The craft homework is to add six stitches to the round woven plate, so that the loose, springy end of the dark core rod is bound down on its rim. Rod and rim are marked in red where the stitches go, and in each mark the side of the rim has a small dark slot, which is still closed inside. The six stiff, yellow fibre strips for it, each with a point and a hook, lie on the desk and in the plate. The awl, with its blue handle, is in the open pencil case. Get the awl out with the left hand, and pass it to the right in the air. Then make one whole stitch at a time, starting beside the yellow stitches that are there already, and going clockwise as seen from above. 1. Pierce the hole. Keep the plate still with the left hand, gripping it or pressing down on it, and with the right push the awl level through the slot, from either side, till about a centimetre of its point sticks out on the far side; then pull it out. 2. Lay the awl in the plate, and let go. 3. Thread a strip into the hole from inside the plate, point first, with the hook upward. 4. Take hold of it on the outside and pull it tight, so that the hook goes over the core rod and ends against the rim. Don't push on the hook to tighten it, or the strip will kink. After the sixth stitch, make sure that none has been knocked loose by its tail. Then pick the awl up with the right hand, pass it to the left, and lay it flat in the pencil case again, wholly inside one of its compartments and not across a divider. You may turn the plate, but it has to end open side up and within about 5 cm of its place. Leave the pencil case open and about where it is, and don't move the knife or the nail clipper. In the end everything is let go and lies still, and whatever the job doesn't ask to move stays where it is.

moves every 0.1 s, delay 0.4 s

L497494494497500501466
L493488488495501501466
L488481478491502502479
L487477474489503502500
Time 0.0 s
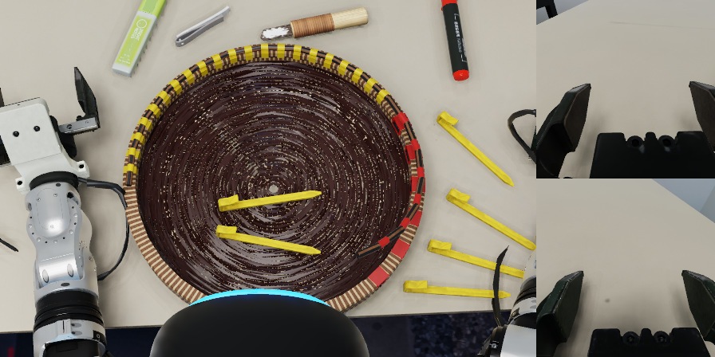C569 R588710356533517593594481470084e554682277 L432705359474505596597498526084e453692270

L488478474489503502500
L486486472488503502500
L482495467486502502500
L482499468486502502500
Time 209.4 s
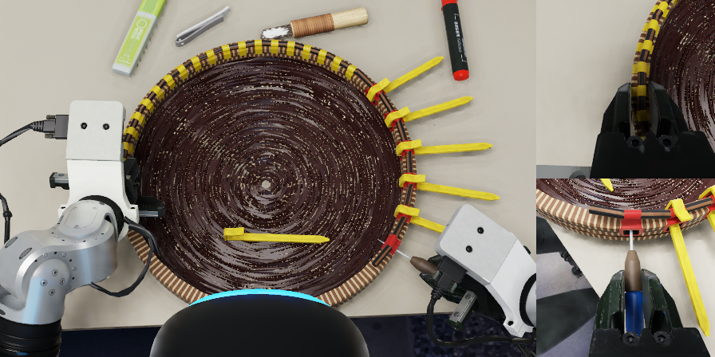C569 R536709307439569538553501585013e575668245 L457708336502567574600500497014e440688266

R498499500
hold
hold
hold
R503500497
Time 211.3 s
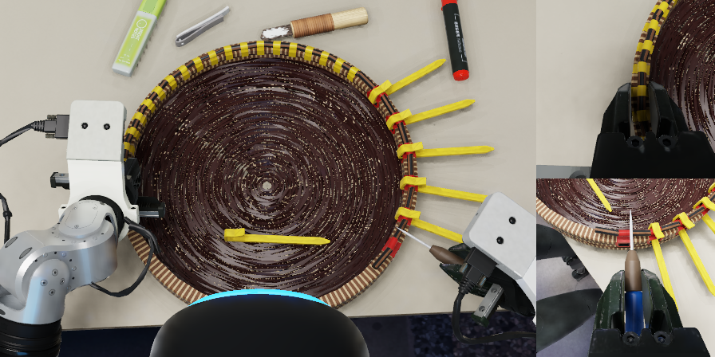C569 R537696307438567540554499584013e577661244 L458708336502567574600500497015e440688266

R483510512495505498490
R481508518497506497490
R472504525499505498490
R484508515497505497490
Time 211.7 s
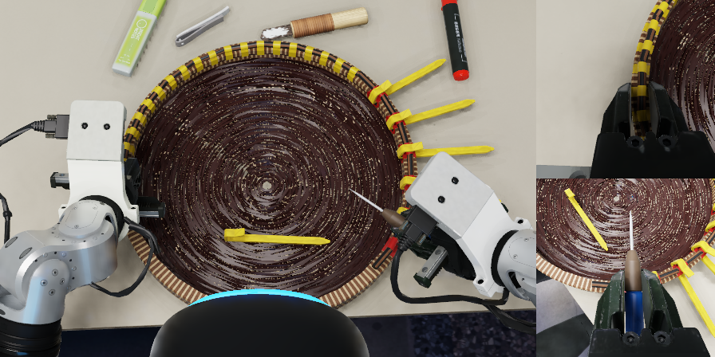C569 R526695315439566543557500582013e576666258 L458708336502567574600500497015e440688266

R485511516497505497490
R482511521498506497490
R475510525499505498490
R483522522499506496490e481505517
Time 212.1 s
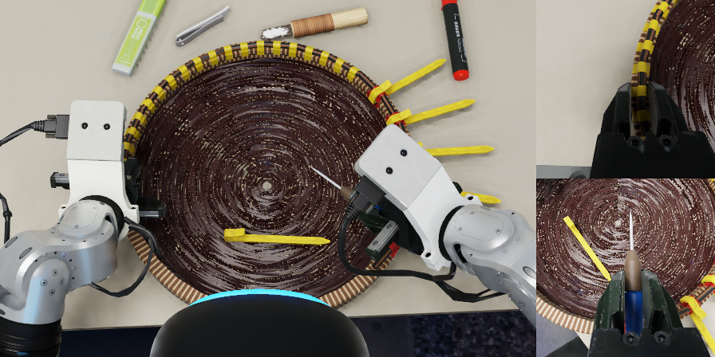C569 R516695320440567544560501580013e569672269 L458708336502567574600500497014e440688266

R489528518500505496490e488504508
R491529516501504497490
R491521514502503499490
R495517512502502499490
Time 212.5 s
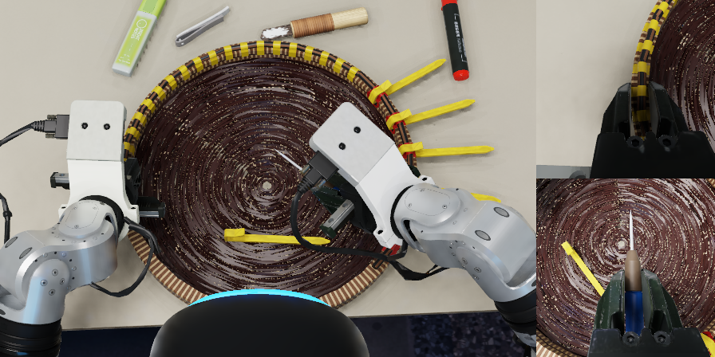C569 R507699326442568544563503578013e561676277 L458708336503567574600500497014e440688266

R497513510503502499490
R498512508
R498510506
R499508506
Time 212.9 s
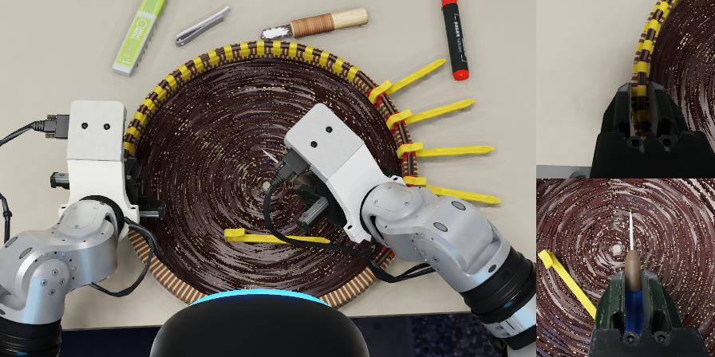C569 R504708330446570546566502575013e557678279 L458708336503567574600500497014e440688266

R499507506
R500505505
R500505504
R501505504
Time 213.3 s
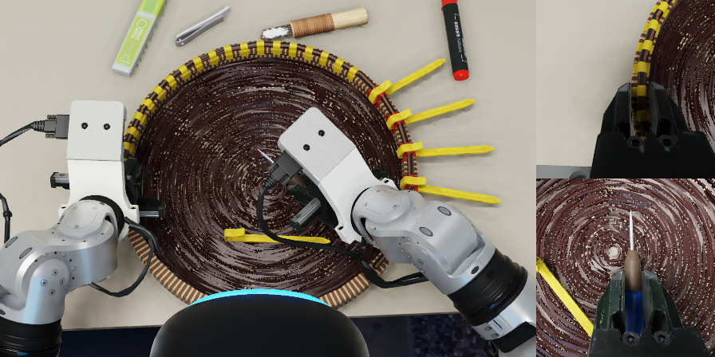C569 R502712331446570547567501574013e556679278 L458708336502567574600500497014e440688266

R501504504501500499516
R501501504501500499516
R501499504501500499513
R501499504
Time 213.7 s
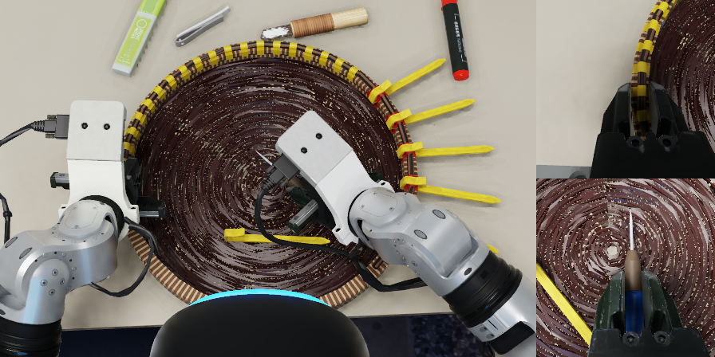C569 R502715331447570547567501574013e555680278 L458708336502567574600500497014e440688266

R501499503
R501499504
R501498503
R501499502
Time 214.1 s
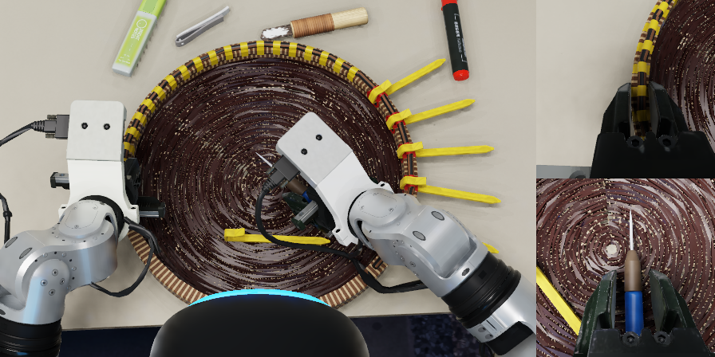C569 R502716331446570547567502574027e555680278 L458708336502567574600500497014e440688266

hold
hold
hold
R499491500
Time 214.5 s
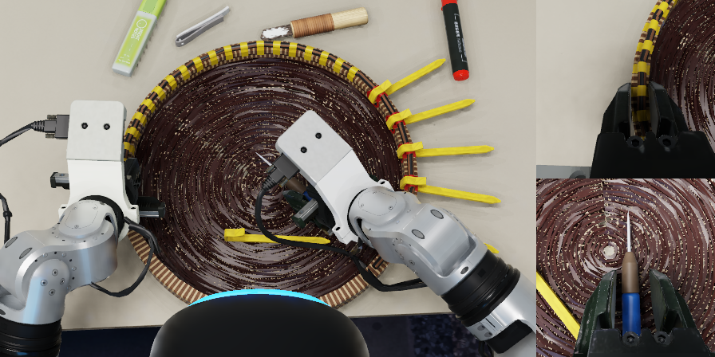C569 R502716332447570547567501574027e555680278 L458708336502567574600500497014e440688266

R499483499500498500500
R498475493500492499500
R498473488499487498500
R496479483498481497500
R494486480497478498500
R495495479497477497500
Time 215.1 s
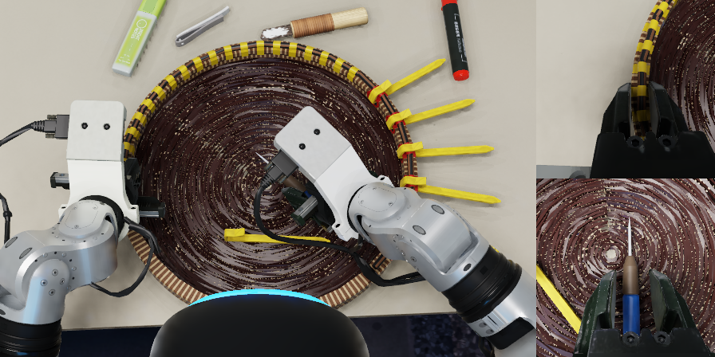C569 R502712332447570547566499575027e556678280 L458708336502567574600500497014e440688266

R494499479497477497500
R495501480498478497500
R496502482498480497500
R498502488499486498500
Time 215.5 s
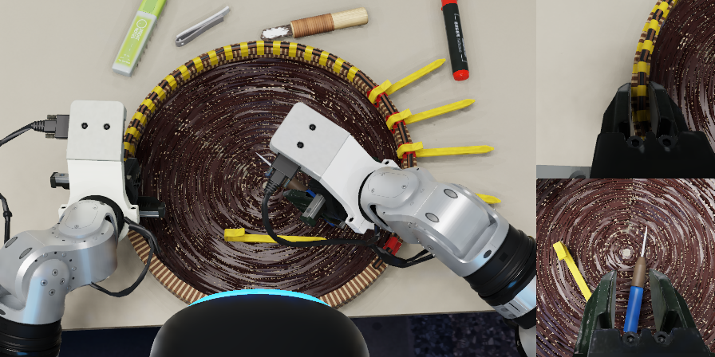C569 R501705328440573534548498588027e559671283 L458708336502567574600500497014e440688266

R498501491499488498500
R500501492499489498500
R500500493499489498500
R501501493499491499500
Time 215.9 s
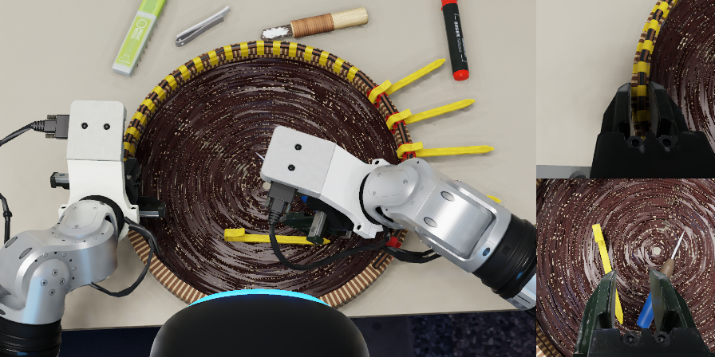C569 R499705321436575516524499597027e561666285 L458708336502567574600500497014e440688266

R500501494499491499500
R501500495500491498500
R501499498500494499500
hold
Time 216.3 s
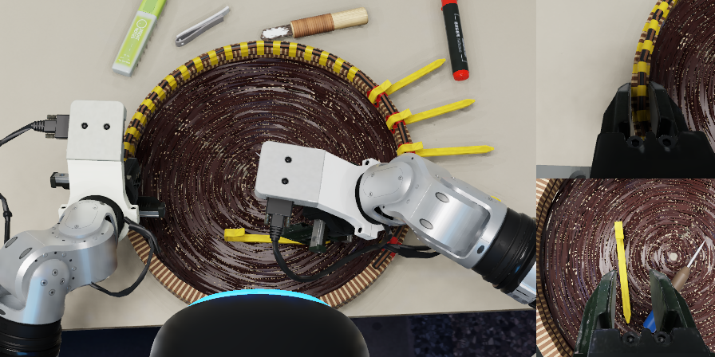C569 R498705317436577506510500600027e561664286 L458708336502567574600500497014e440688266

R502500502
R502500502
R502500502
R501500502
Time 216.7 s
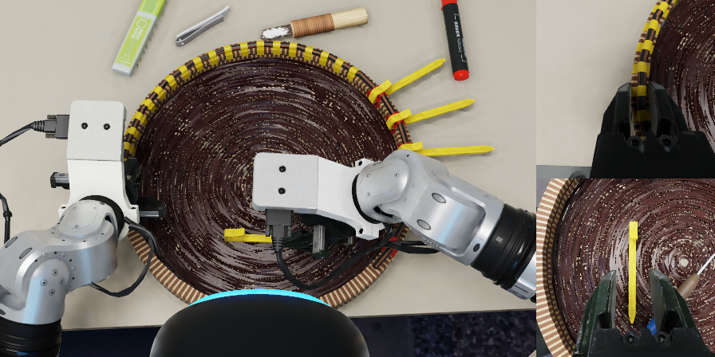C569 R498705315437578500500500600027e561663287 L458708336502567574600500497014e440688266

hold
hold
hold
hold
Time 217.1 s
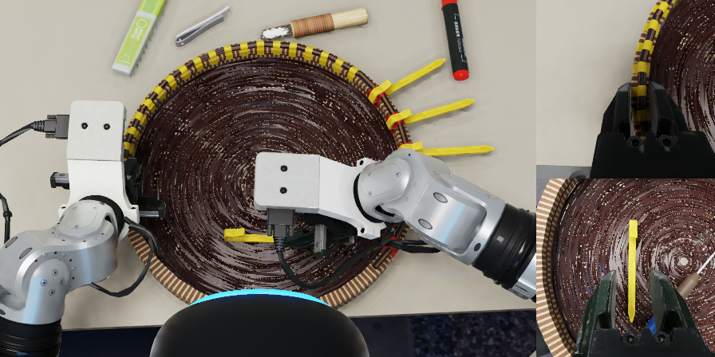C569 R498705315437578500500500600027e561663287 L458708336502567574600500497014e440688266

R497506500
R494512500
R488522500500501500500
R485528501
R486525501
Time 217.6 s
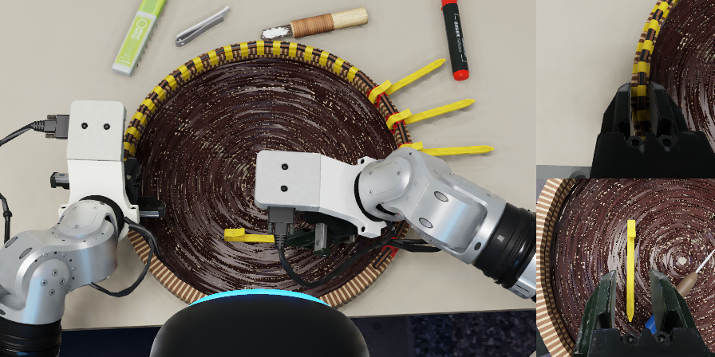C569 R498705316437578500500501600027e561663287 L458708336502567574600500497014e440688266

R490520502
R493515501
R493512500
R496508499
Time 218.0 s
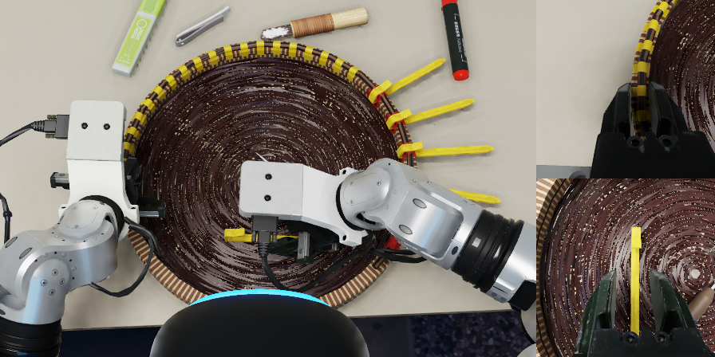C569 R493712315436577499501502600027e557667287 L458708336502567574600500497014e440688266

R498505499
R500505499500500498473
R500505498500501498473
R502505499500501498484
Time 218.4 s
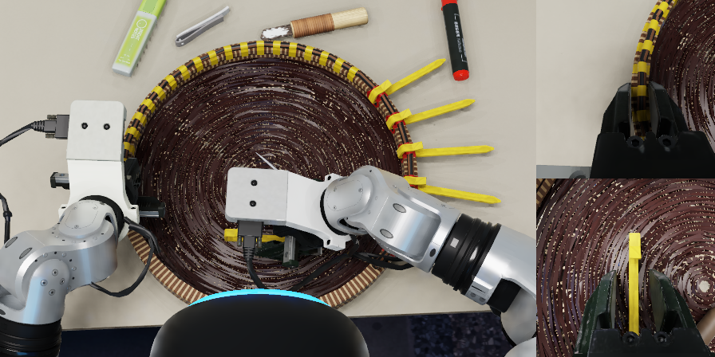C569 R490716316436577500501501600027e554670288 L458708336502567574600500497014e440688266

R503505499500501498494
R503505499499501498494
R503504499499501498494
R503499499
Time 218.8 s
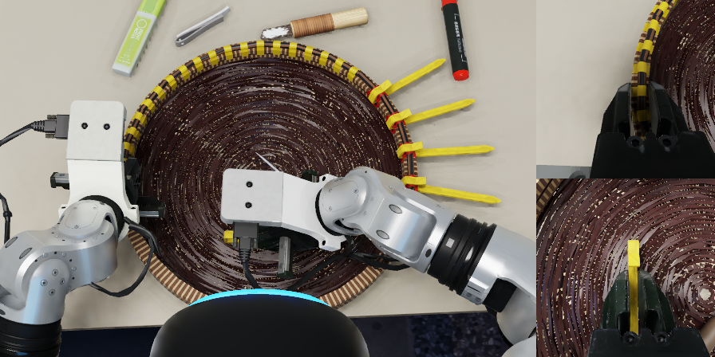C569 R489716316435576500500501600007e554670288 L458708336502567574600500497014e440688266

R503493500
R507484503499506499494
R509476506500511500494
R509470510501515502494
R509471510501517503494
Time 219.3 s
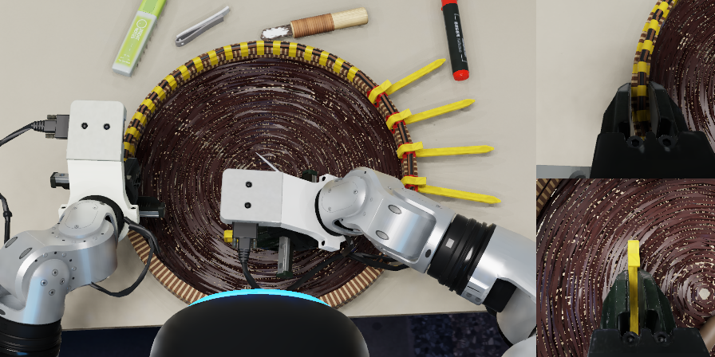C569 R490716316436577500501500600007e554670288 L458708336502567574600500497014e440688266

R511472512500519503494
R511472513500520503494
R512472514501520503494
R513473513501519503494
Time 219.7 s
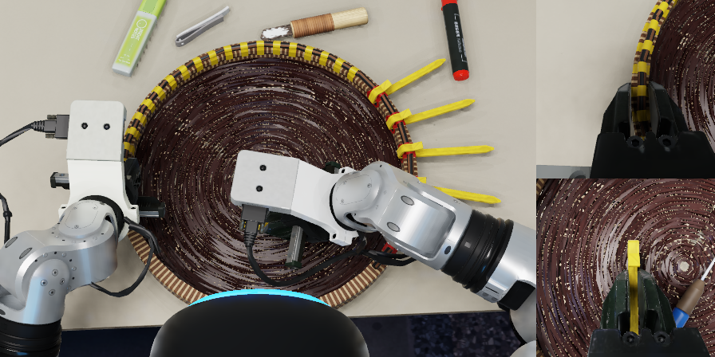C569 R495711319440579509516500599007e556668288 L458708336502567574600500497014e440688266

R509477510501515502494
R506481508501511502494
R502488504501505502494
R500491502501502502494
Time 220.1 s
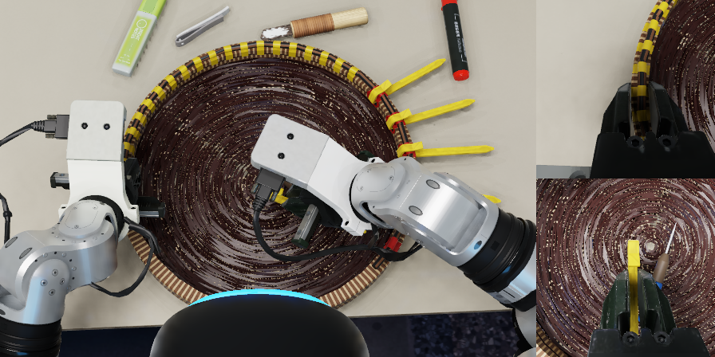C569 R500703323444579524540501592007e557669287 L458708336502567574600500497014e440688266

R497494500
R496495500
R495495500501498503494e503496501
R495495500501498503494e503496501
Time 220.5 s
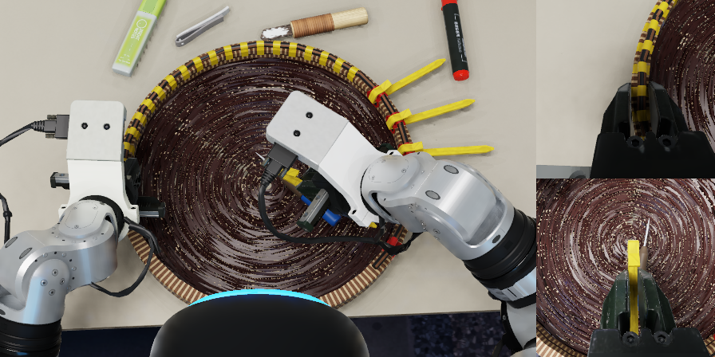C569 R503699326448579531552501586007e556670287 L458708336502567574600500497014e440688266

R495496500
R497498500
hold
hold
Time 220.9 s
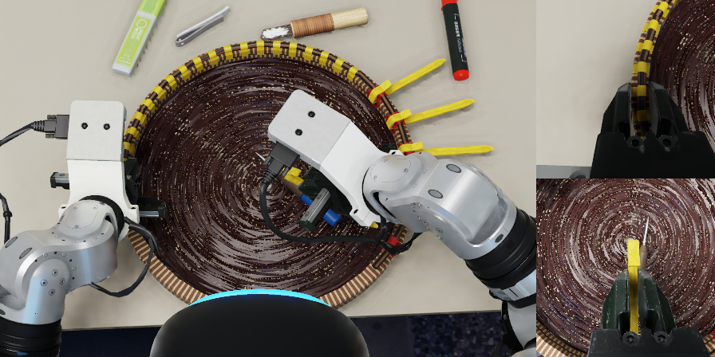C569 R504698326447579531552501586007e556670287 L458708336502567574600500497014e440688266

hold
hold
hold
R501505501
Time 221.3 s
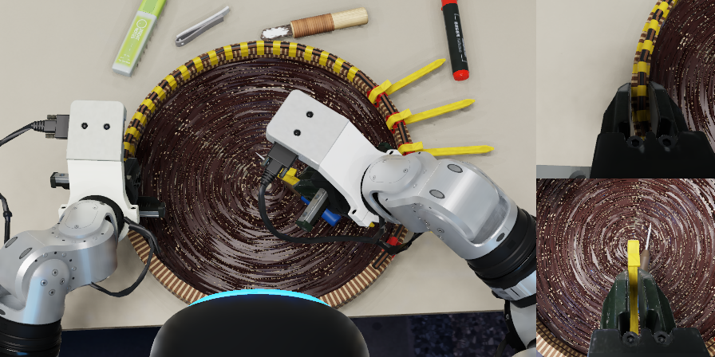C569 R503698325445578531551501586007e557669287 L458708336502567574600500497014e440688266

R501510501501501500494
R502520503501502500494
R504528503502503500494
R506524502
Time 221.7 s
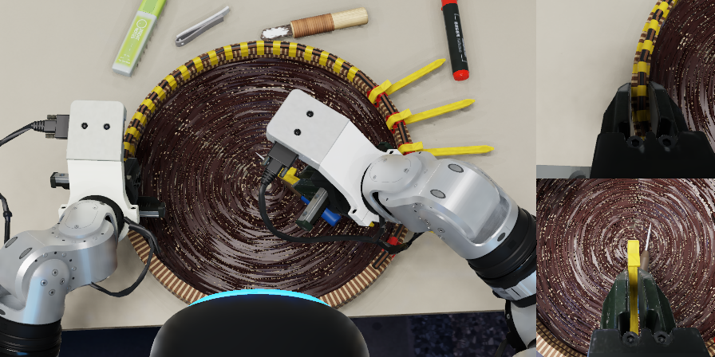C569 R502698326445578531551501586007e557670286 L458708336502567574600500497014e440688266

R507518499
R508508496
R510504494
R510501492
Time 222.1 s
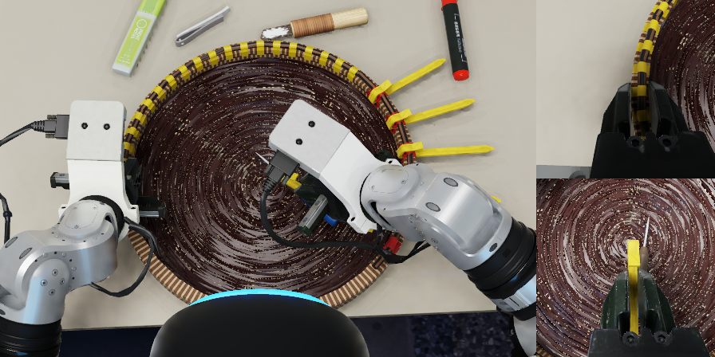C569 R503704326446577534553500585007e558671284 L458708336502567574600500497014e440688266

R510499492
R511499491
R514499490
R513501492
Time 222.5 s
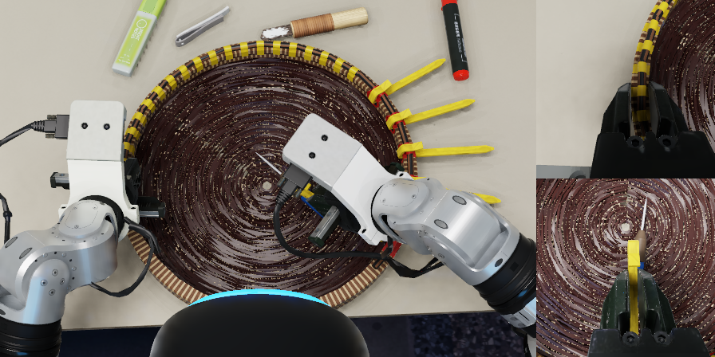C569 R507708325447577535554499584007e561672281 L458708336502567574600500497014e440688266

R514503492 L497500500
R515504493 L495499501
R517505493499502498494 L495499501
R511501495
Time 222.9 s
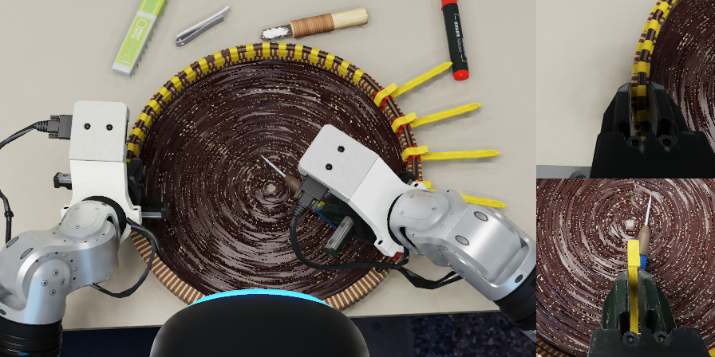C569 R509706322444575535552499585007e565672277 L459708335505567574600498495014e440688266

R506499496
R506499497
R506500496
R508500495
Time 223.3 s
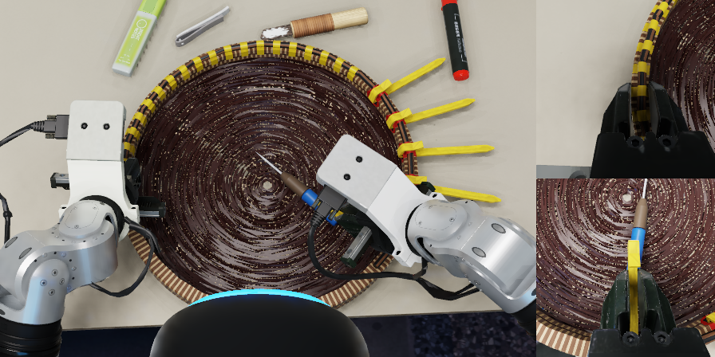C569 R514708320446577535554499584007e568670274 L458708336503567574600499497015e440688266

R506500497
R503500499
hold
hold
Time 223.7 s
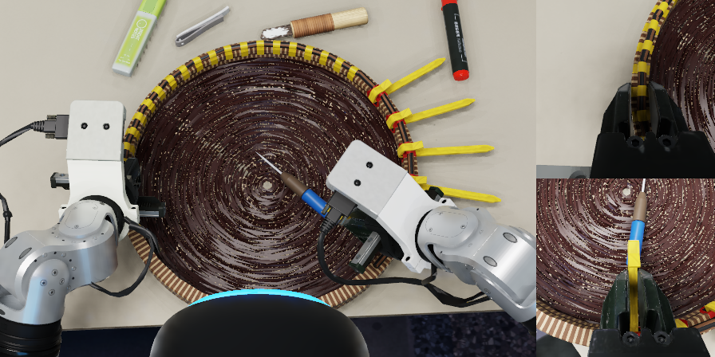C569 R516708319446576535554499584007e569670272 L458708336503567574600499497015e440688266

R501500500500500500520
R501500500500500500520
R502501499500500499516
R502501499
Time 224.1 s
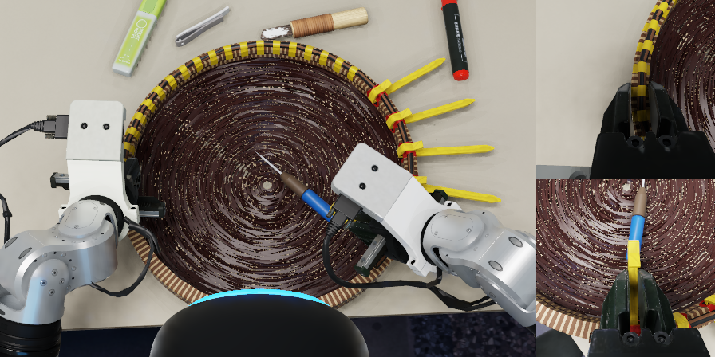C569 R517708318446576535554499584007e570669271 L458708336503567574600499497015e440688266

hold
hold
hold
R500490500
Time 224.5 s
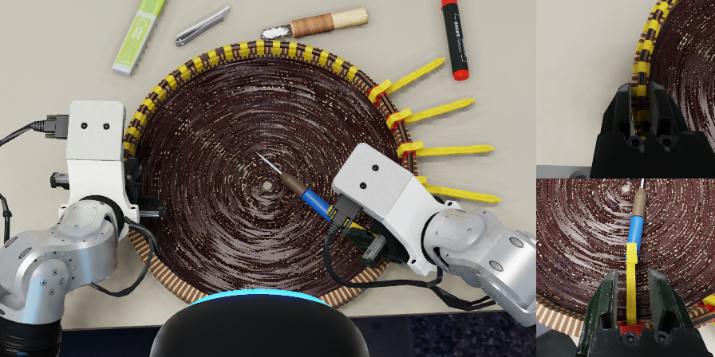C569 R517707319446576536554499584025e570669271 L458708336503567574600500497015e440688266

R500480500
R507470494501500503500
R515465488502500506500
R524476483505499510500
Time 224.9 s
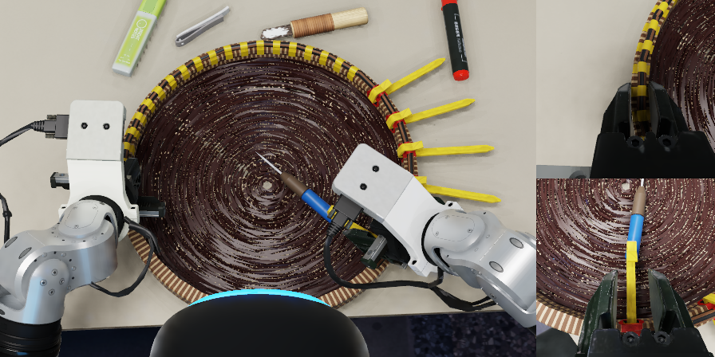C569 R517707318446576536554498584025e571669270 L458708336503567574600500497015e440688266

R522486483507497513500
R520492488509497512500
R515488496511497510500
R511490502509499506500
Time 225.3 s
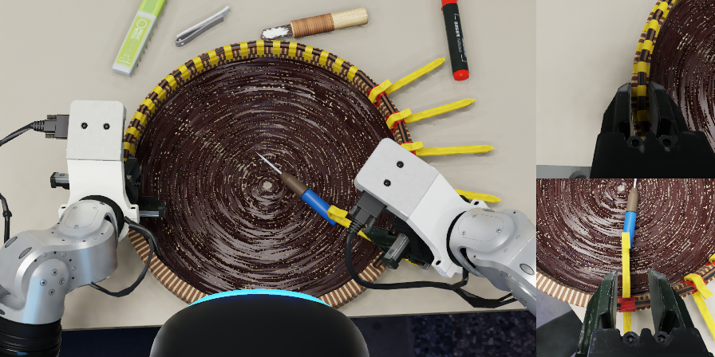C569 R522700315445575536555499584025e574665266 L458708336503567574600500497014e440688266

R510495501506499504500
R509500499504500503500
R510504496503500504500
R509503497503500503500
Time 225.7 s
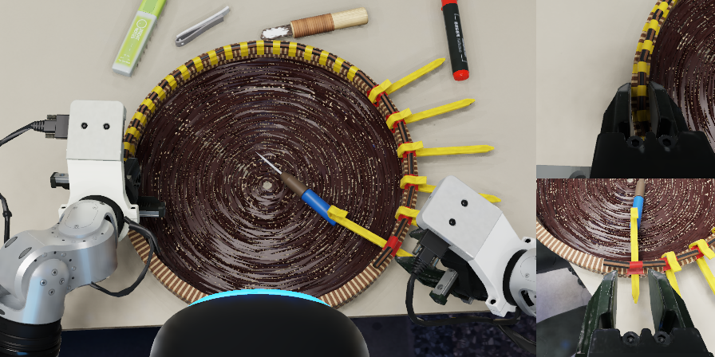C569 R529699309436566539553502585025e578660251 L458708336503567574600500497014e440688266

R508502498503500503500
R507502498502500503500
R507503497501500503500
R508504497501500503500
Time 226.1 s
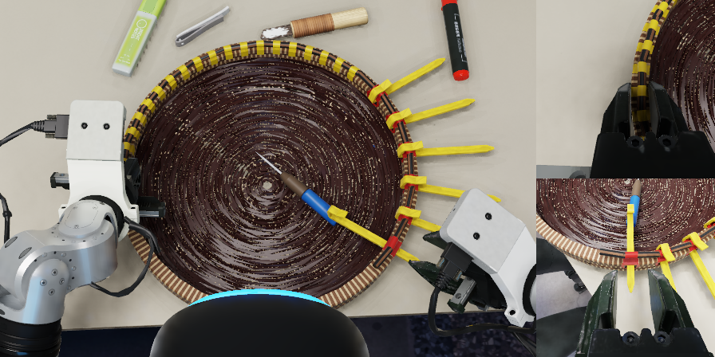C569 R532699308433562541553500585025e578660246 L458708336503567574600500497014e440688266

R505503498
R503501499
hold
hold
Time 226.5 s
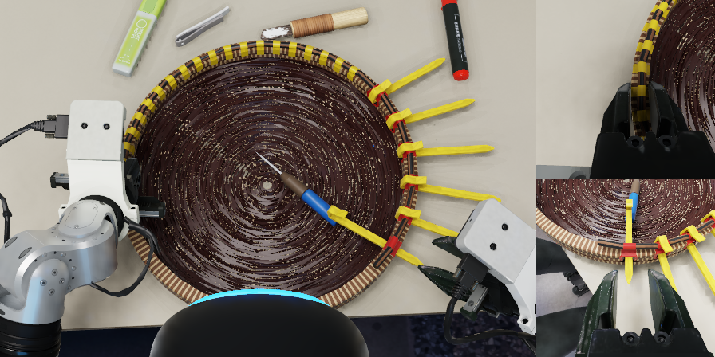C569 R535699307431559542552500585025e577661243 L458708336503567574600500497014e440688266

hold
hold
hold
hold
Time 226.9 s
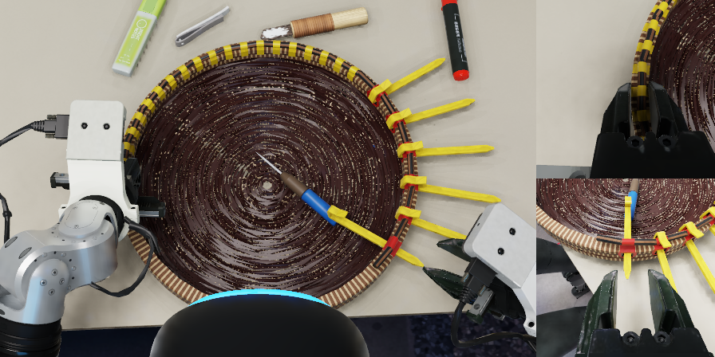C569 R536700307430558543552499585025e577662242 L458708336503567574600500497014e440688266

hold
R497506501
R494512502500501500500
R489519504
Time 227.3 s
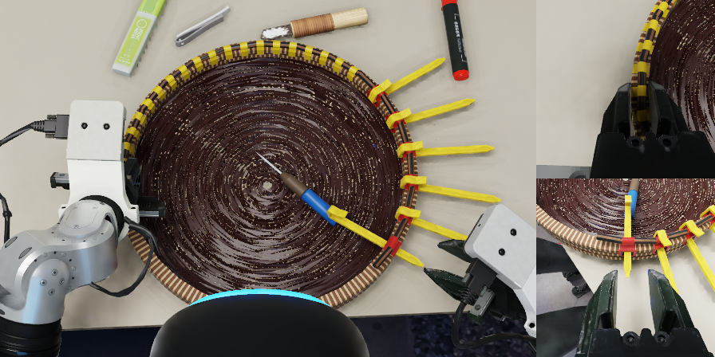C569 R536700307430558543552500585025e577662242 L458708336503567574600500497014e440688266

R486522505500502498500
R487520505
R490516503
R495509502499500499475
R498505500499500499475
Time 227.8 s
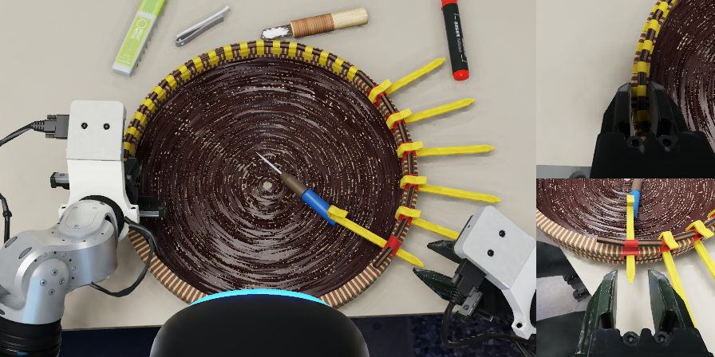C569 R533703308430556543553500585025e576665243 L458708336503567574600500497014e440688266

R499503500499500499486
R499502499500499499494
R499502499500499499494
R499502499500499499494
